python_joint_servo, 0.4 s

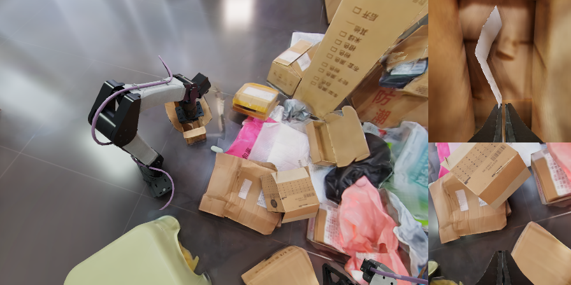R joints 4 70 80 -74 -28 -8, 251 -213 292, 36 49 -79, 39 -85 -35, 0. L joints 20 86 53 -53 -6 -56, 234 415 79, 2 11 -99, 97 -24 0, 2. Camera 76 -18 810, 23 36 -90, 84 -54 0
right.servo_j([0.070, 1.216, 1.402, -1.297, -0.488, -0.142])
right.gripper.move(0.000)
left.servo_j([0.352, 1.505, 0.928, -0.933, -0.102, -0.975])
left.gripper.move(0.002)

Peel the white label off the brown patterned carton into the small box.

left.servo_j([0.358, 1.505, 0.930, -0.938, -0.095, -0.970])
left.gripper.move(0.000)
